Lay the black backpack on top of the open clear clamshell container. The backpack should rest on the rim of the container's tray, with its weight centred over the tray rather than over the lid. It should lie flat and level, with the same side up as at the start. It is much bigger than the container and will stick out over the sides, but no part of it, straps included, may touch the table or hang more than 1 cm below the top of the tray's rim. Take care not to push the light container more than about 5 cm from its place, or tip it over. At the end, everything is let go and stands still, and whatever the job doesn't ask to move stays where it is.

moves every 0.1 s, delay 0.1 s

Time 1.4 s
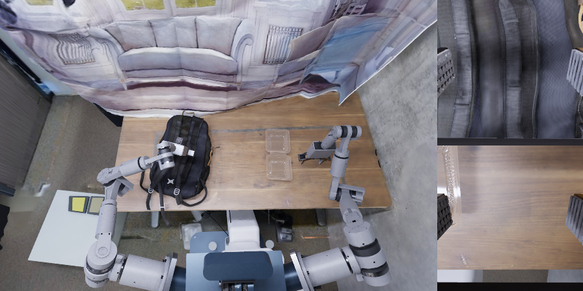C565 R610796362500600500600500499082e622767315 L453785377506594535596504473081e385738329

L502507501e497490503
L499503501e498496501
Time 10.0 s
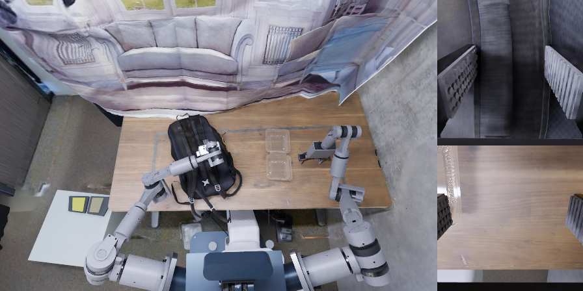C565 R610796362500600500600500499082e622767315 L480809385488594531596503527051e426746326

L500503500e495492506
L498502501
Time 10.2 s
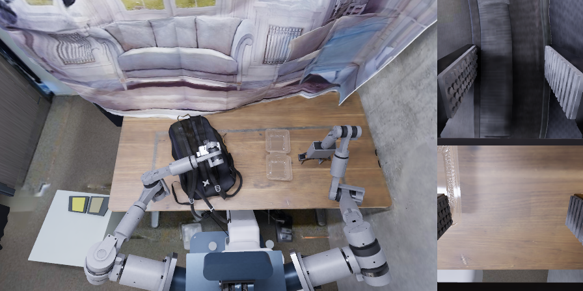C565 R610796362500600500600500499082e622767315 L480810385488594531596503526051e426746327

L499502501
L500502500
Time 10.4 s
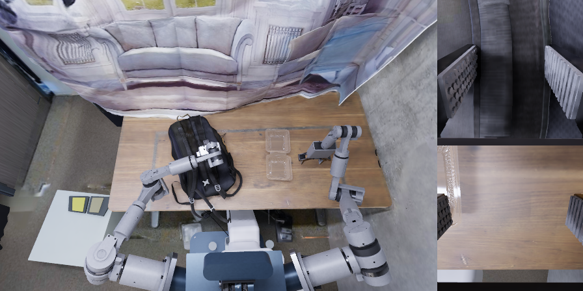C565 R610796362500600500600500499082e622767315 L480811385488594531596503527051e425745327

L500502499
L500502500e498494504
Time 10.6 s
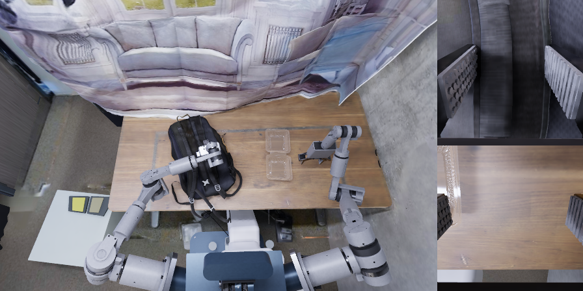C565 R610796362500600500600500499082e622767315 L480811385488594532596503527051e425745327

L500502500e497493505
L500500500
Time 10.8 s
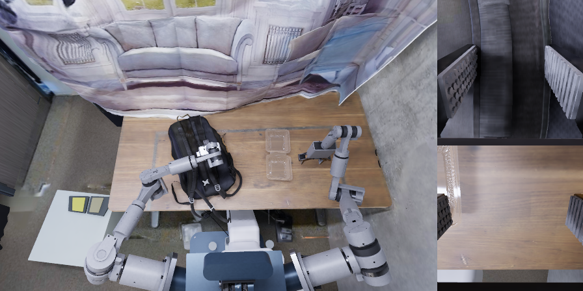C565 R610796362500600500600500499082e622767315 L480811385488594532596503527051e425744328

L500500500
hold
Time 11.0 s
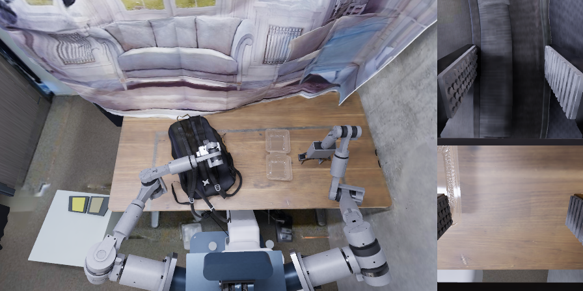C565 R610796362500600500600500499082e622767315 L480811385488594532596503527051e425743328

hold
L500500500500500500514
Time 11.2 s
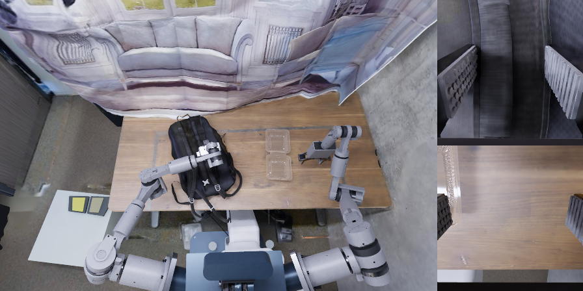C565 R610796362500600500600500499082e622767315 L480811385488594532596503527051e425743328

L500500500500500500513
L500501500500500500513
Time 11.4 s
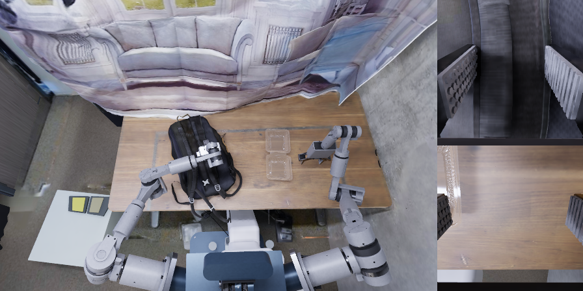C565 R610796362500600500600500499082e622767315 L480811385488594532596503527054e425743328

L500500500500500500507
hold
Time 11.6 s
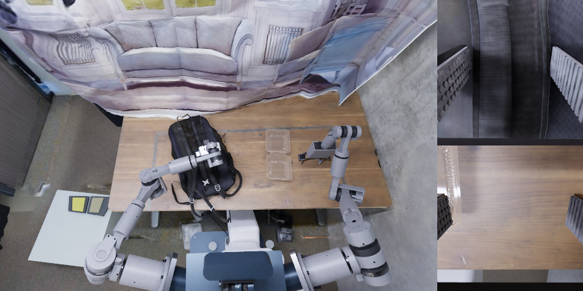C565 R610796362500600500600500499082e622767315 L480811385488594532596503527061e425743328

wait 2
L500497499500500500508
L500495498500500500508
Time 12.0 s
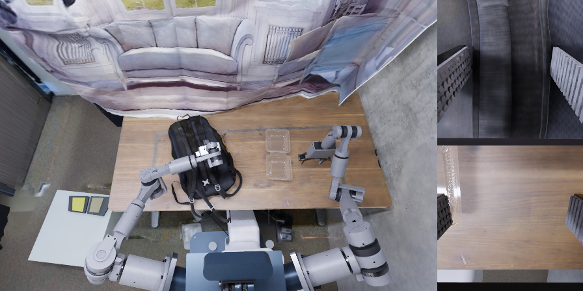C565 R610796362500600500600500499082e622767315 L480810385488594532596503527063e425743328

L502475495500500500507
L503457492
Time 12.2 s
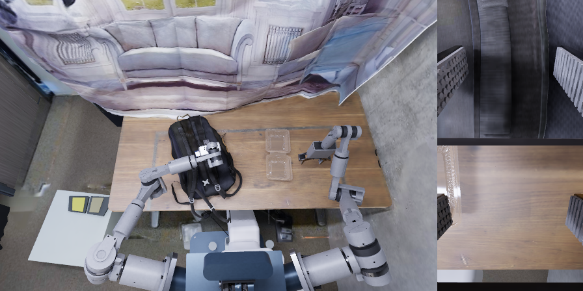C565 R610796362500600500600500499082e622767315 L480807384487594532596504526067e425741329

L506448492
L505446491e503469513
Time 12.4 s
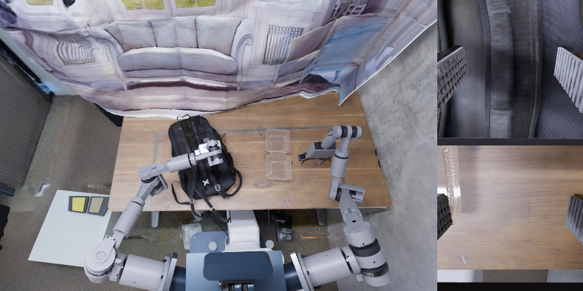C565 R610796362500600500600500499082e622767315 L481796382487594532596504526067e425737332

L504467496e501478509
L501489502
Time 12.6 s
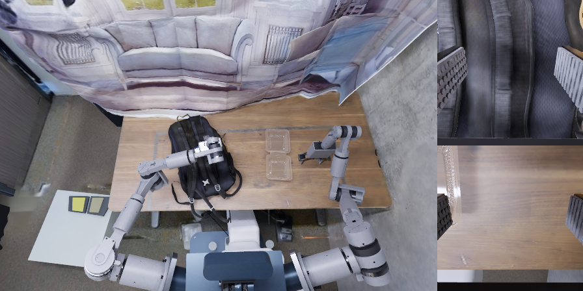C565 R610796362500600500600500499082e622767315 L482786381488594533596503526067e426733333

hold
hold
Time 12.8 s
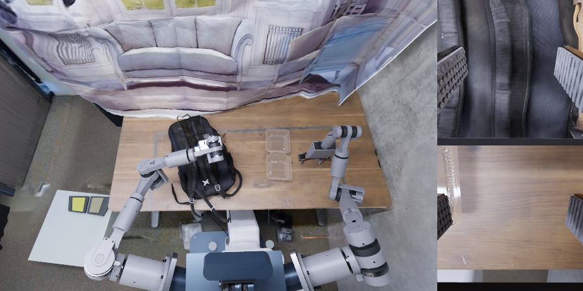C565 R610796362500600500600500499082e622767315 L482787381488594533596503526067e425732334

hold
L494500497498500499500e494501501
L475498491493500498500e478503503
L451493484487500497500e458505504
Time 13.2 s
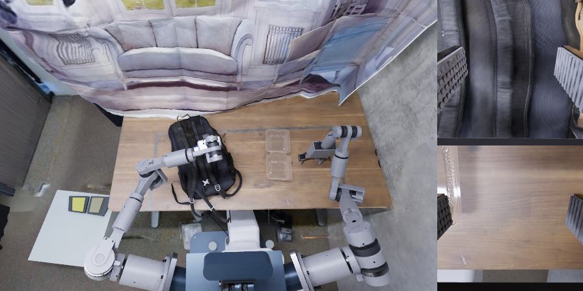C565 R610796362500600500600500499082e622767315 L478787379489595528597503526067e421732334

L431485478483501495500e441505503
L415476472483503494500e427505498
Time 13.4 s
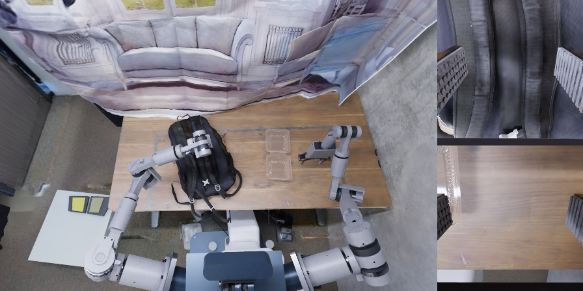C565 R610796362500600500600500499082e622767315 L464784374493599516597503524067e409733334

L403469467486505493500e418504490
L397464463490507493500e415502482
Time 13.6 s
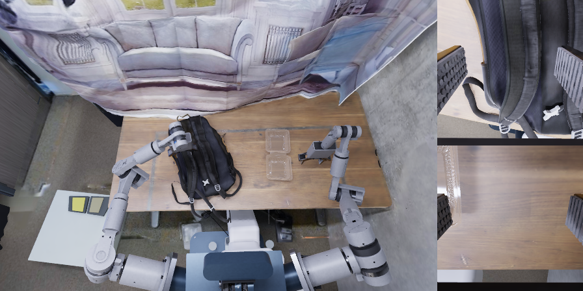C565 R610796362500600500600500499082e622767315 L443777366498600504598501519067e392734332

L396461461494509495500e419497476
L403463461498509498500e428493472
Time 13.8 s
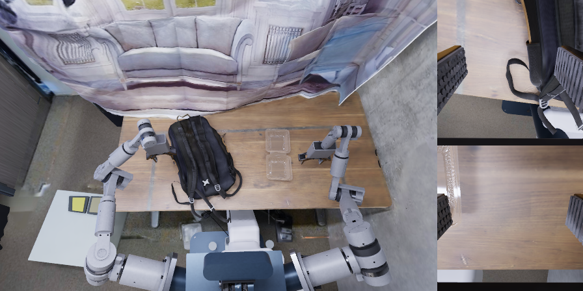C565 R610796362500600500600500499082e622767315 L421769357502600499599498512067e375734327

L416468464501508501500e441492472
L435476471502507502500e456492476
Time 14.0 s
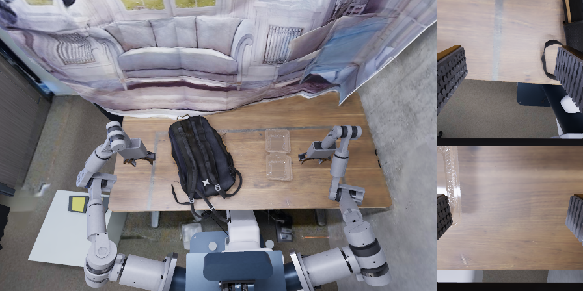C565 R610796362500600500600500499082e622767315 L407764350501600499600499507067e365733323

L462486482501504501500e474495484
L486495493e490498494
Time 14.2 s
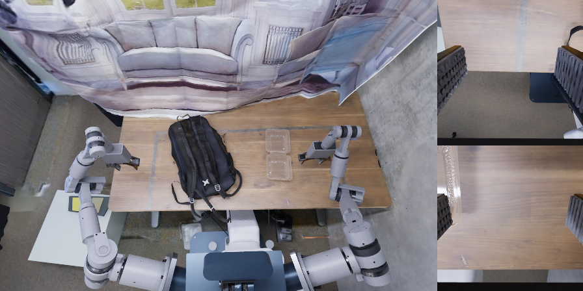C565 R610796362500600500600500499082e622767315 L394759344500600500600500502067e357731318

L497499499
hold
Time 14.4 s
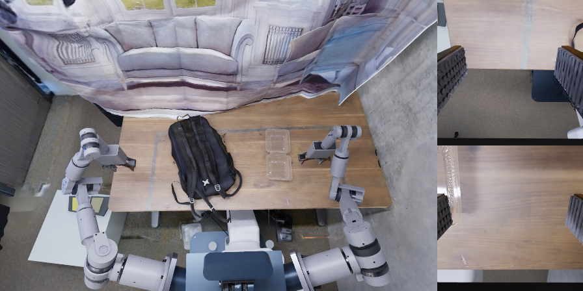C565 R610796362500600500600500499082e622767315 L393758344500600500600500502067e356731318

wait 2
R498500502e499500501
R490500506501498501500e497498503
R479498512502496501500e493496506
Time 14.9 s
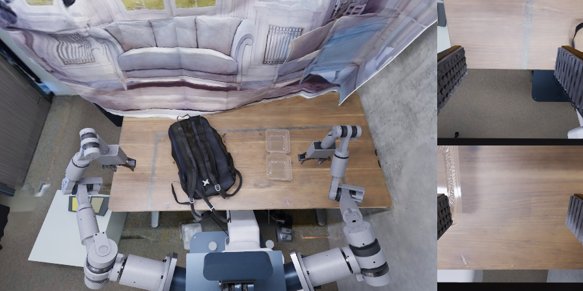C565 R608796363500600501600500500082e622766316 L393758344500600500600500502067e356731318

R468497517503494502500e489493509
R456495521503492503500e485491512
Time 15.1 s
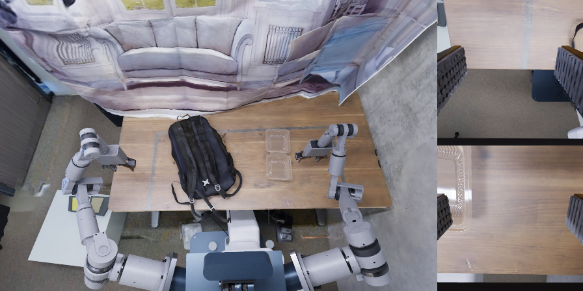C565 R602795367498600503600501504082e620765318 L393758344500600500600500501067e356731318

R446494522504491503500e482488514
R436492522505490504500e480486516
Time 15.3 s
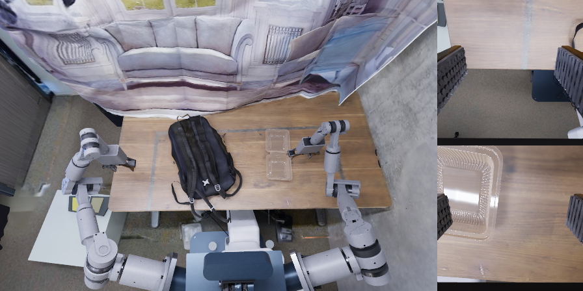C565 R594795371496600505600503509082e617763320 L393758344500600500600500501067e356731318

R428492519504489504500e477483517
R421490515504488504500e475480518
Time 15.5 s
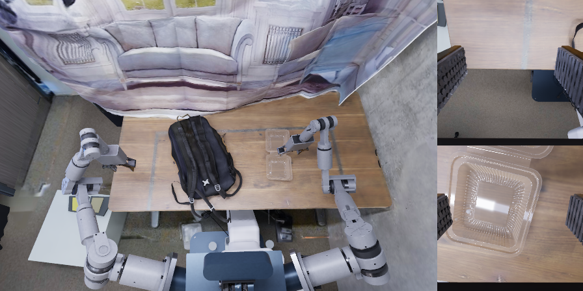C565 R576793376492599509598506519082e611759324 L393758344500600500600500501067e356731318

R416489510504488504500e474477518
R413489503504488504500e472475517
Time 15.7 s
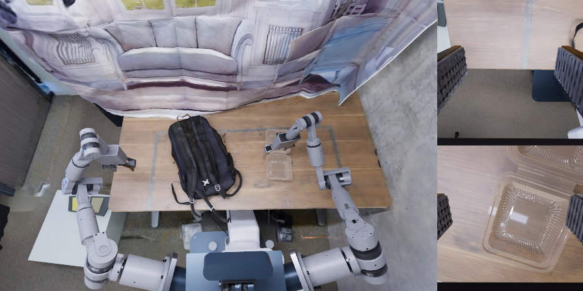C565 R558791378488599511596509527082e606755327 L393758344500600500600500501067e356731318

R413490495503489504500e471473516
R415492488502490503500e471470515
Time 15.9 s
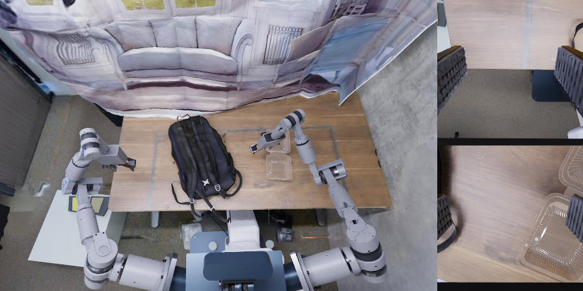C565 R539789377484598512593511535082e600749331 L393758344500600500600500501067e356731318

R420495483502492502500e471467514
R427498480502493501500e472466512
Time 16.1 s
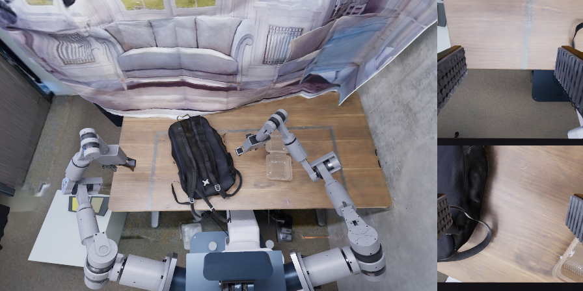C565 R522788374481597512591513540082e594742334 L393758344500600500600500501067e356731318

R435501478502495500500e472465510
R444504479502497499500e472464508
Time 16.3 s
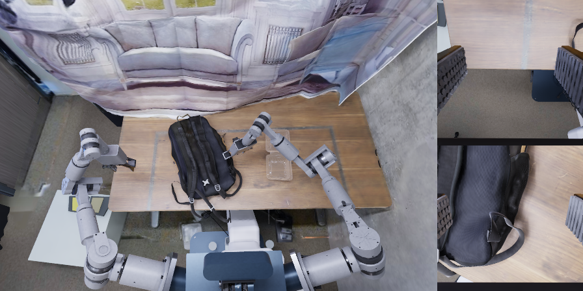C565 R511788370480597512589513543082e589737336 L393758344500600500600500501067e356731318

R454506482503498498500e474463506
R463507487504501498500e475463504
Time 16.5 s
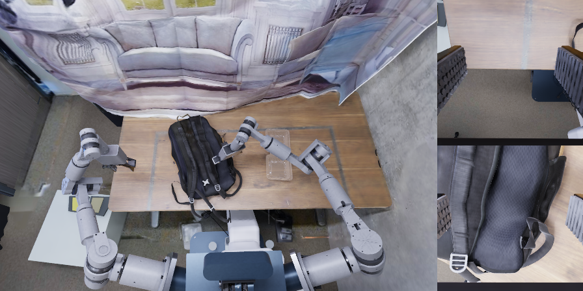C565 R497790365480597514589511545082e582727337 L393758344500600500600500501067e356731318

R471507494504503498500e477463502
R479507501505504498500e478464500
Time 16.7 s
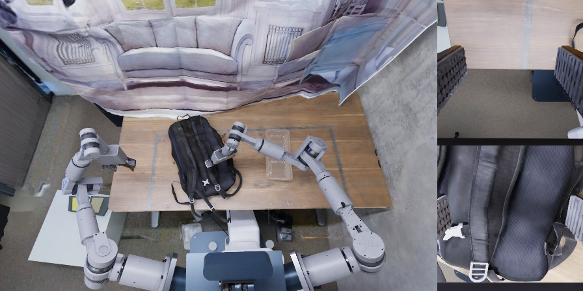C565 R491792363482597517590509543082e577720338 L393758344500600500600500501067e356731318

R484505507506505498500e479466498
R488502513507506499500e481467497
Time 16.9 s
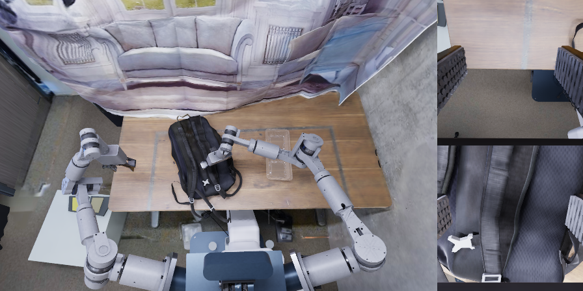C565 R487793364484596522592507539082e573713338 L393758344500600500600500501067e356731318

R491499518507506500500e483469496
R495496521507506500500e485472495
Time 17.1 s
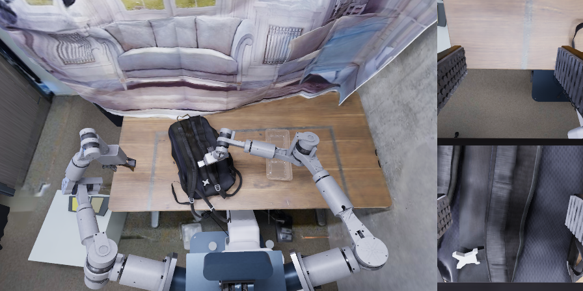C565 R485794368484595527593505535082e570706337 L393758344500600500600500501067e356731318

R496494521507506500500e486476495
R497492520507505500500e488480495
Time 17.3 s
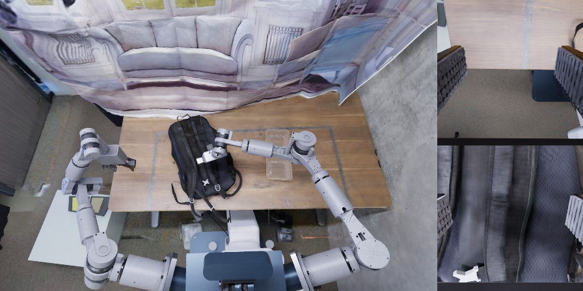C565 R484792372486593533595504531082e567701336 L393758344500600500600500501067e356731318

R498492517506504501500e491484496
R498494513504503501500e494488497
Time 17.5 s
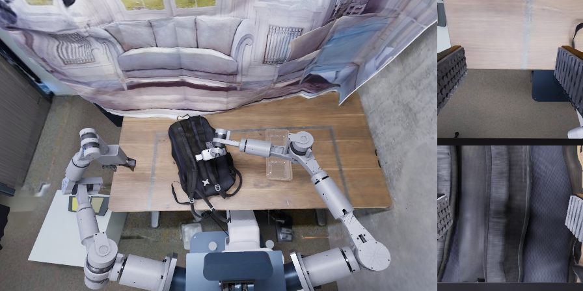C565 R483791376486592538596503528082e565698335 L393758344500600500600500501067e356731318

R499496508e496494498
R499498503e498498499
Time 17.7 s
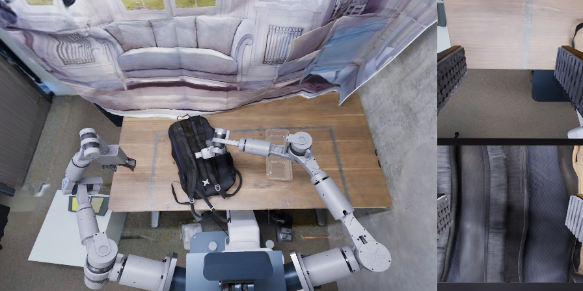C565 R483790378486591539596503527082e564696334 L393758344500600500600500501067e356731318

hold
hold
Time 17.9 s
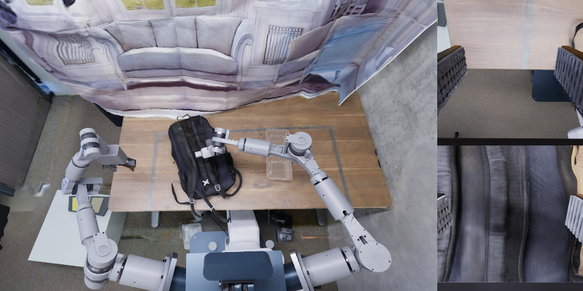C565 R483790378486591539596503526082e564696334 L393758344500600500600500501067e356731318

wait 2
R498505502e497504499
R494519508e491514496
R491533514500501501500e484524492
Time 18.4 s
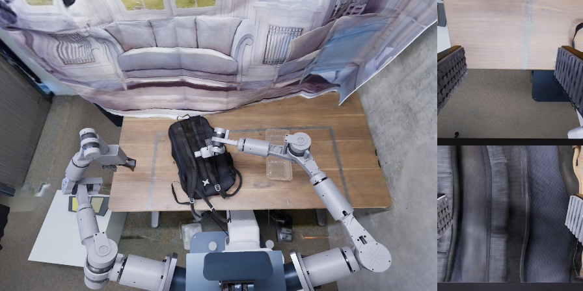C565 R481792380486591540596504527082e562698333 L393758344500600500600500501067e356731318

R493542514e481529489
R496539512500501499500e481527488
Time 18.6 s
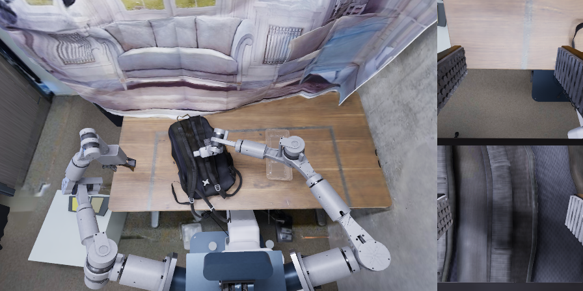C565 R480799383485591540596504526082e560702332 L393758344500600500600500501067e356731318

R499527507e486519490
R499512501e494508496
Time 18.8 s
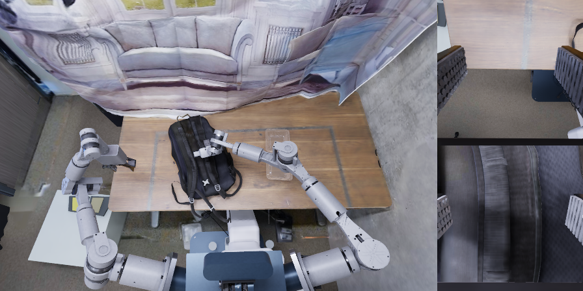C565 R479807385487591540597503525082e556708329 L393758344500600500600500501067e356731318

R499503499
hold
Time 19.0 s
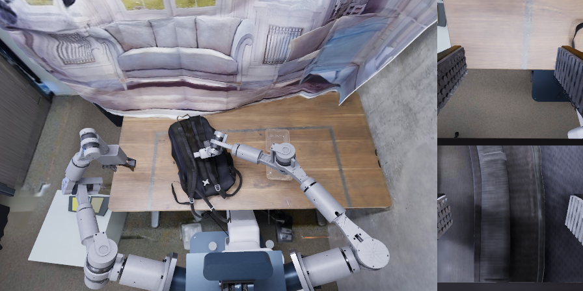C565 R479808385487591540597503525082e555709329 L393758344500600500600500501067e356731318

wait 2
R500501500500500500488
R501502500500501500488
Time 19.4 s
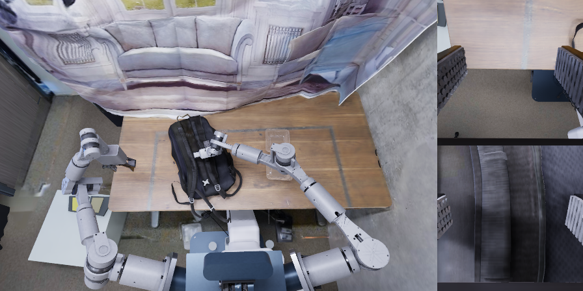C565 R479808385487591540597503525080e555709329 L393758344500600500600500501067e356731318

R501502500500501500491
R500502500
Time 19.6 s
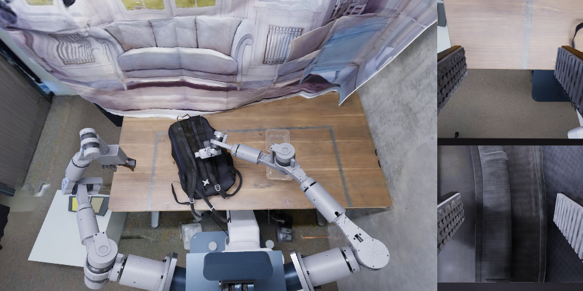C565 R479808385487591540597503525066e555709329 L393758344500600500600500501067e356731318

R500503500
R500503500
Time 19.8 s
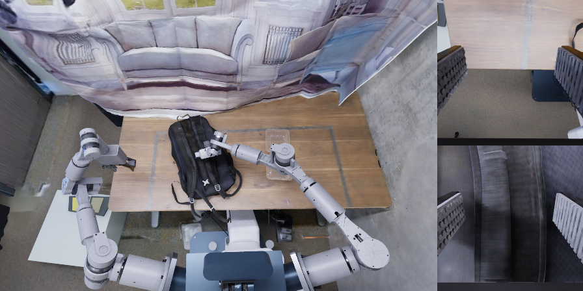C565 R479809385487591540597503525068e555709329 L393758344500600500600500501067e356731318

R500503500
R500503500
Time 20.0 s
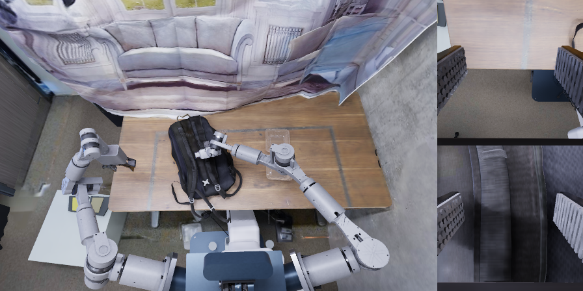C565 R479809385487591540597503525068e555709329 L393758344500600500600500501067e356731318

R500503500
R500502500
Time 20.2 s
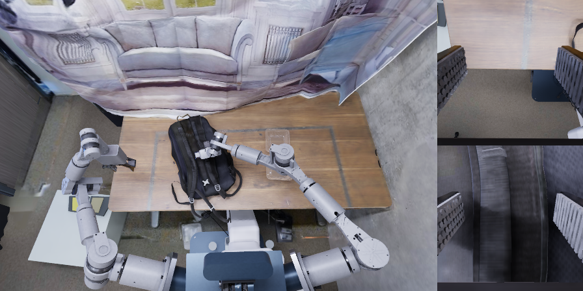C565 R479810385487591540597503524068e555710328 L393758344500600500600500501067e356731318

R501502500e503507501
R500503500e503507501
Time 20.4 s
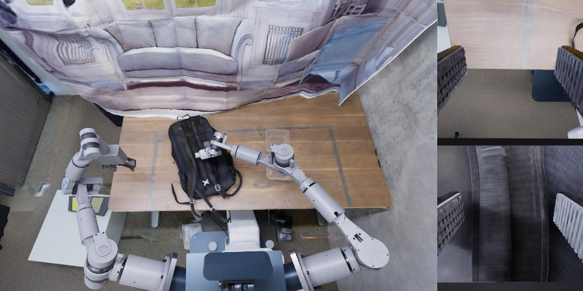C565 R479810386487590541597503525068e555711328 L393758344500600500600500501067e356731318

R499504498
R500503499
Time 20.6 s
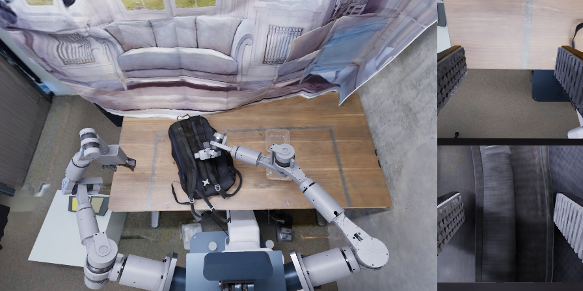C565 R479811385486591540597504525068e555712328 L393758344500600500600500501067e356731318

R501502500
R501502500
